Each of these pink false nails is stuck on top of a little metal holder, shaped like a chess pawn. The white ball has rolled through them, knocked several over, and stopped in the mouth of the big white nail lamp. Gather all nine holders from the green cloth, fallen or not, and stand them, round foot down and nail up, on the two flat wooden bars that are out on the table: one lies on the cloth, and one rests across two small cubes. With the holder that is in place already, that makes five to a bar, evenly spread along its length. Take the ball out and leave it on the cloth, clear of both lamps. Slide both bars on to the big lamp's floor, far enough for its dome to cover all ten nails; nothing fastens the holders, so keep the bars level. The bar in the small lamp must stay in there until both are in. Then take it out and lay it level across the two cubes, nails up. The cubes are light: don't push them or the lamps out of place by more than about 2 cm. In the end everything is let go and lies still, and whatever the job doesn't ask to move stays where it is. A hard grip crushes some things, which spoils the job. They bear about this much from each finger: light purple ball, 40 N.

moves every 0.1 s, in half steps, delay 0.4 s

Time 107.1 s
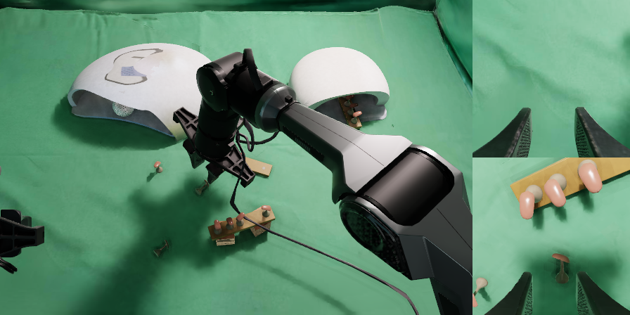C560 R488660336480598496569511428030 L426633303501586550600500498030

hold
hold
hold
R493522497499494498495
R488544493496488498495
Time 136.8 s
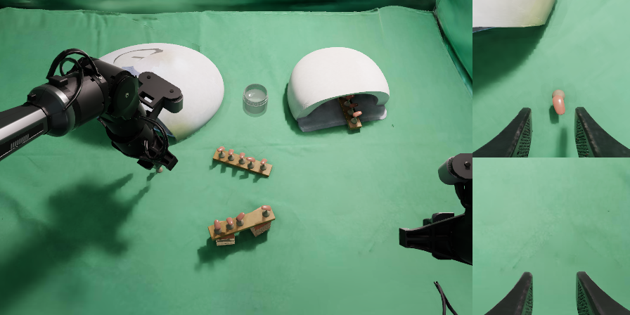C560 R568635301501587549600499499029 L465658342511598516580501440030

hold
hold
hold
L499516506
L499534510503498501500
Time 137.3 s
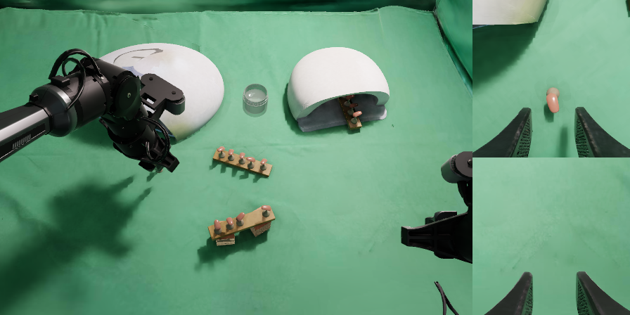C560 R569634301501587549600499498029 L465658341511598514580500440030

L499538510
L500538512
L498524508
L496514508
L494506506
L494504506
L494504506503498501495
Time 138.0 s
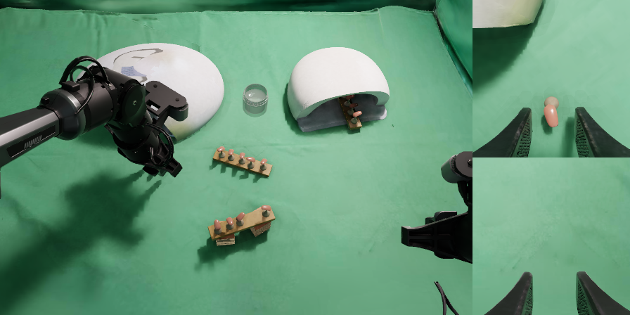C560 R569634301501587549600499498029 L466663342511599513580500439030

L494504506503498501495
L495504503502498499494
L494504502500498500494
L496502501500500500494
L498500501500500500494
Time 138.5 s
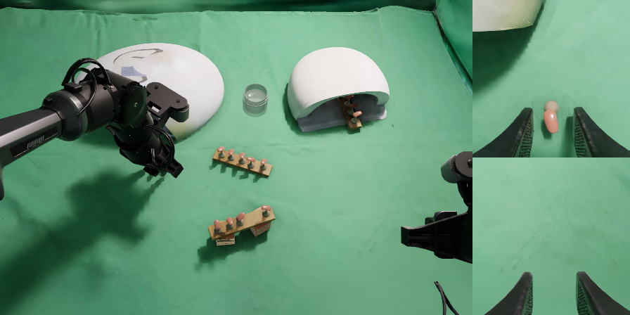C560 R569634301501587549600499498029 L466664342511598514580500439027

L500500500500500500494
L500500500500500500494
L500500500500500500494
L500500500500500500495
L500500500500500500495
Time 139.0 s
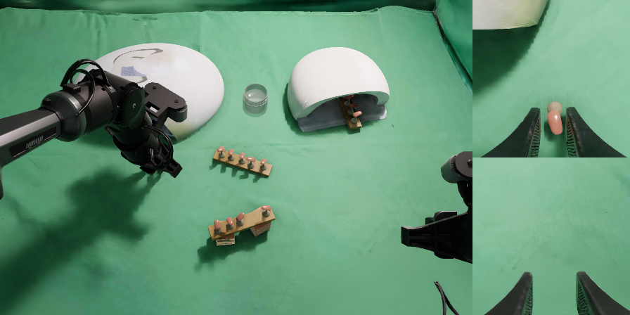C560 R569634301501587549600499498029 L466665342511598514580500440016

L500500500500500500495
L500500500500500500495
L500500500500500500495
L500500500500500500507
L503482498
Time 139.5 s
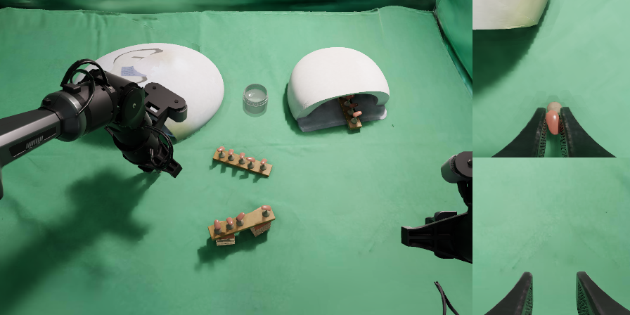C560 R569634301501587549600499498029 L466665342511598514580500440009

L506464494
L508428490508504495500
L513394487518506491500
L534398475516514492500
L552422459511522495500
L563444447503530498500
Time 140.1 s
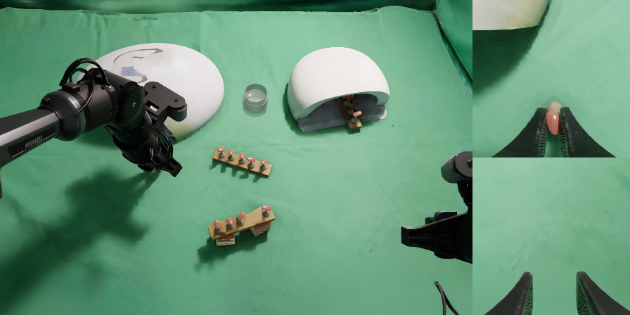C560 R569634301501587549600499498029 L466663342511598515580500440009

L546462460502522499500
L549474458500524500500
L561478455498526501500
L575478446497532502500
L557480460498526501500
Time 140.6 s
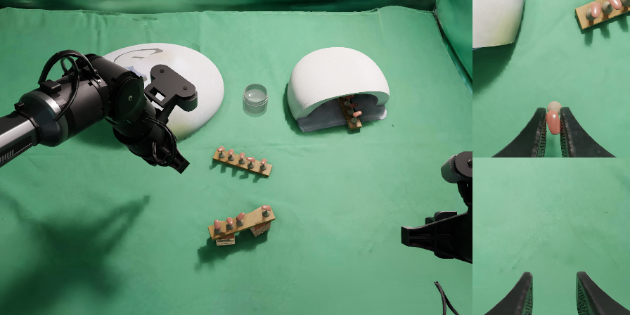C560 R569634301502587549600499498029 L473648337517596522574502432009

L556490458497526502500
L563496454494528502500
L574496445493532504500
L557496455494524502500
L556498454495524503500
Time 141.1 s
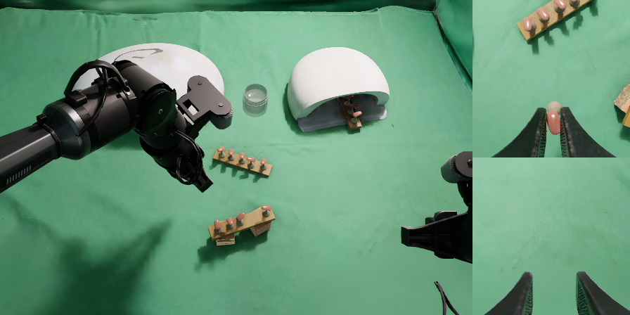C560 R569634301502587549600499498029 L484644330519596519561503421009

L562500452495526503500
L570502447493530504500
L557502453495524503500
L537516466495516503500
L523526477495510503500
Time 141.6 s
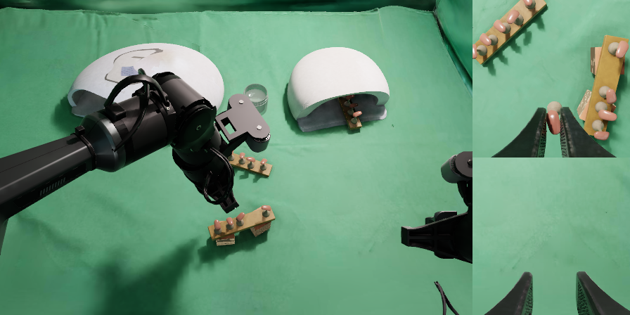C560 R569634301502587549600499498029 L496645323520597514547503412009

L518530483493508504500
L516526487494508502500
L517520489497506499500
L518514491499506498500
L517514489
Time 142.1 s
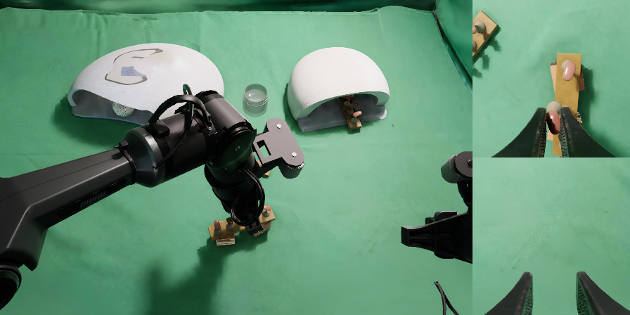C560 R569634301502587549600499498029 L504649316518598509536502407009

L514514488
L514516488497504499500
L512514490
L510510489
L509502492
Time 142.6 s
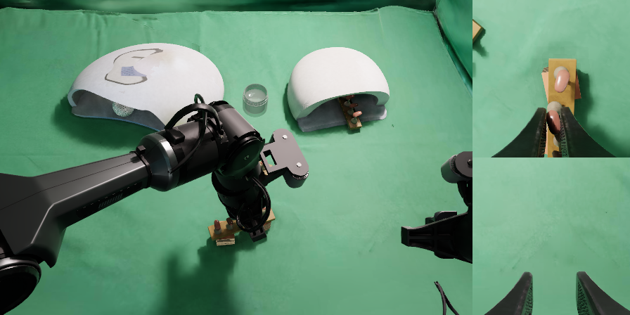C560 R569634301502587549600499498029 L505653316517598507533501406009

L508500490
L508500490
L508500490
L506500491
L504500495
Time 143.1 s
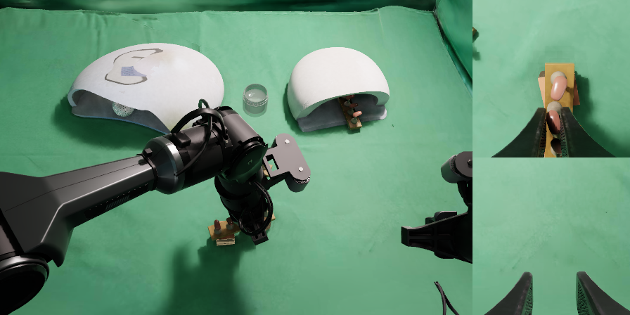C560 R569634301502587549600499498029 L506655315517598507533501406009

hold
hold
hold
L500500500498502501514
L500500500498500501508
hold
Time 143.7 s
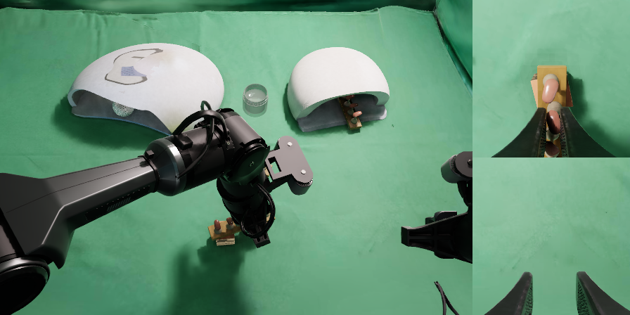C560 R569634301502587549600499498029 L507655314517598506532500405009

hold
L498496501
hold
hold
L498482501
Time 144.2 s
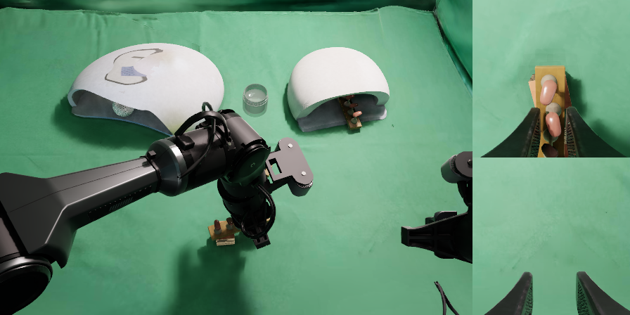C560 R569634301502587549600499498029 L507656314517598505531500405017

L498466501
L492454505503500501500
L485446510506498498500
L464464526514488493540
L443486545523480487540
L449500543519482490526
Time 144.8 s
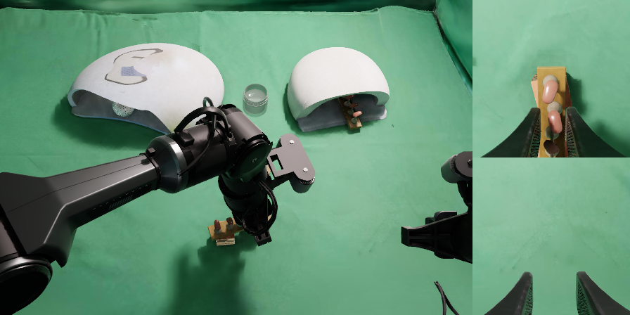C560 R569634301502587549600499498029 L507653314517598505531499405017

L447508551523480485507
L442508555527478482500
L450504547525482484500
L445504555526480481500
L440504558527478480500
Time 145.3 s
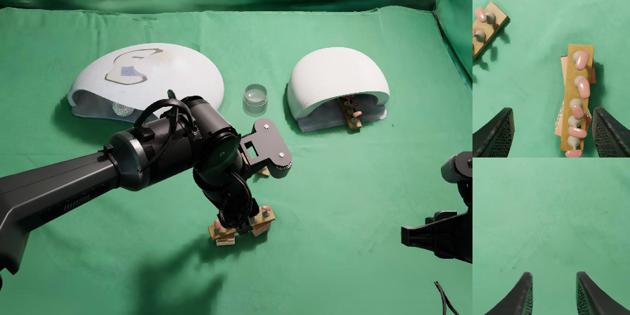C560 R569634301502587549600499498029 L500649318521597514539505408057

L449504550526482481500
L444504553526480481500
L441504556528480477500
L448502548525482479500
L443500552525480479500
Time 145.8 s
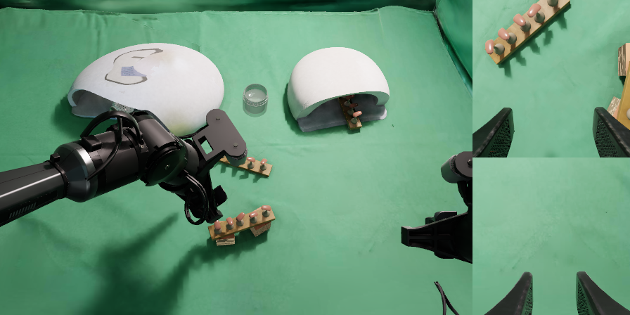C560 R569634301502587549600499498029 L488651327528591531552513416057

L440500554526480478500
L448498548525482479500
L445500551523482477500
L440500551524482475500
L447500547522484476500
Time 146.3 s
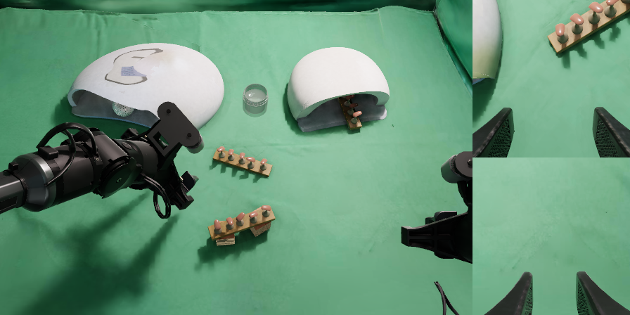C560 R569634301502587549600499498029 L477654336533581548565517426057

L443504547522482476500
L441506548521482474500
L446506542521486477500
L445506543520486475500
L448506541520488475500
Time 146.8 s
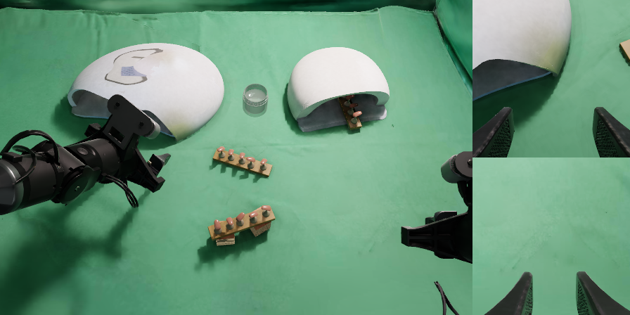C560 R569634301502587549600499498029 L464655347537568564577516439057

L453506538517488475500
L468502524512492482500
L473502518511494483500
L479500516512496485500
L481502515512496485500
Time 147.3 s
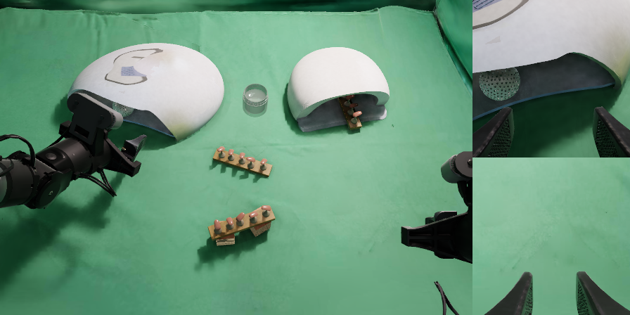C560 R569634301502587549600499498029 L452657356537553576586511450057

L482502512508498487500
L485500510507498488500
L488498508508500490500
L489496509508498490500
L490496511508498490500
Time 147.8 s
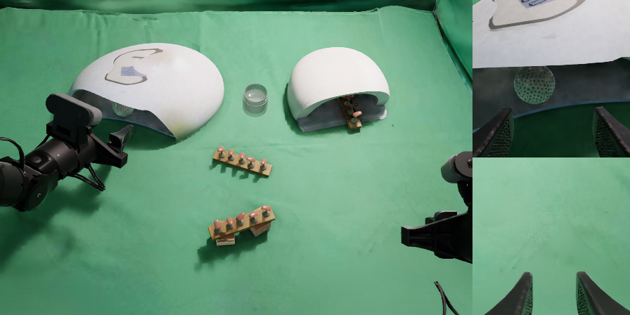C560 R569634301502587549600499498029 L446658361537544582590506456057

L490496511508498490500
L494494509507500493500
L498492504506502494500
L501492502505502497500
L503492501504502495500
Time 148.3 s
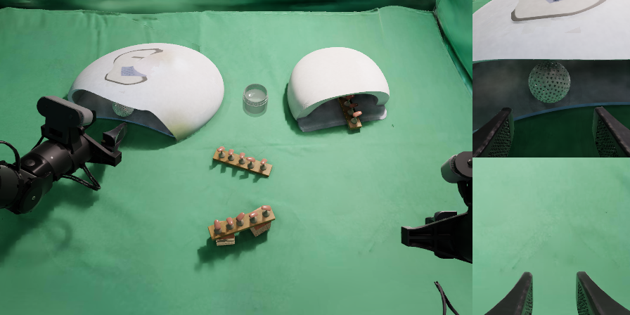C560 R569634301502587549600499498029 L443659363537540584591502458057

L504492502
L503494501
L503496501
hold
hold
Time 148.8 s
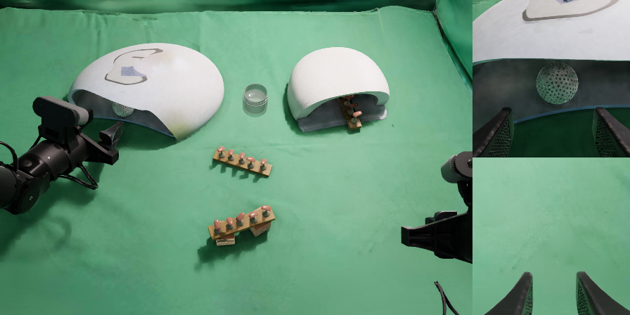C560 R569634301502587549600499498029 L442659363537539584591501459057

hold
hold
L510506519
L522514538
L528518551
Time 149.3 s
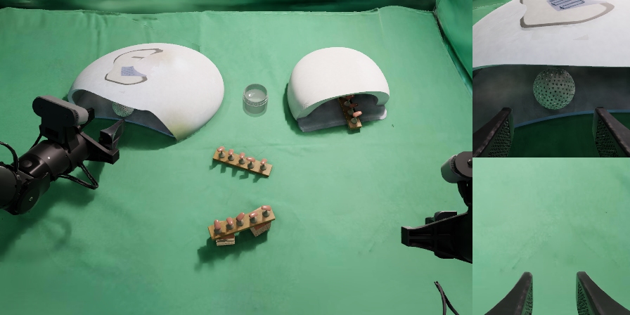C560 R569634301502587549600499498029 L443658364539537585591500458057

L531522551498502501500
L522522541
L515520531
L510514515
L507508507
L504506502
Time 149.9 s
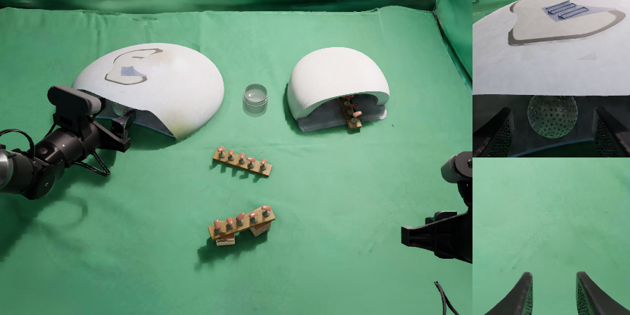C560 R569634301502587549600499498029 L447660372540535585590501457057

L503504501
L502506499496498501495
L502506499496498501495
L502504499497498499491
L500500500500498500491
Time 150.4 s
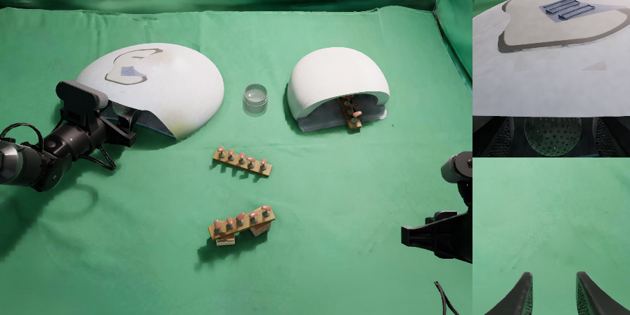C560 R569634301502587549600499498029 L448662375541535584590501456057

L500500500500498500491
L500500500500500500491
L500500500501500502491
L500500500501502502493
L500500500501502502494
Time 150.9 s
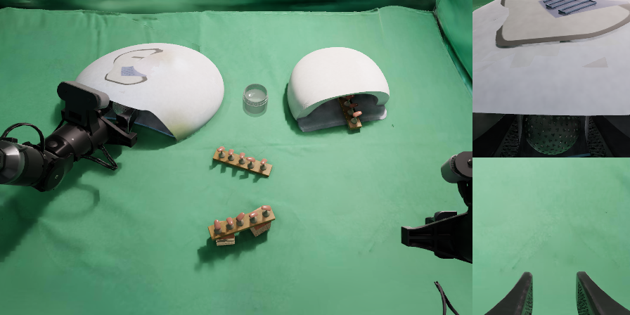C560 R569634301502587549600499498029 L448663375540537584590500457044

L500500500500500500495
L500500500500500500506
L491492482
L479486464
L469484449499498506500
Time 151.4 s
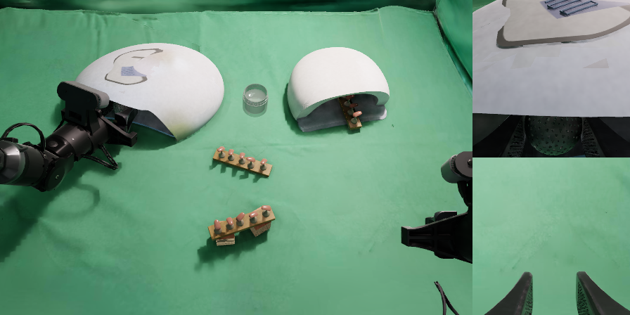C560 R569634301502587549600499498029 L448663375539536584591500458039

L461482444500498512500
L461484459499496524500
L461488473496494534500
L457494482490492540500
L457500485484490541500
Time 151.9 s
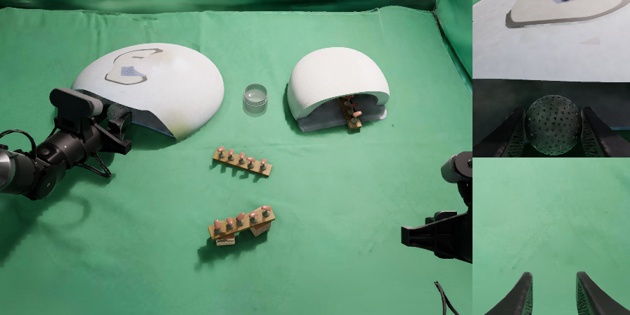C560 R569634301502587549600499498029 L445662369538539584591500458039

L456504484479492540500
L457502485475494538500
L452498489473496535500
L450496490468498531500
L447496489463500524500
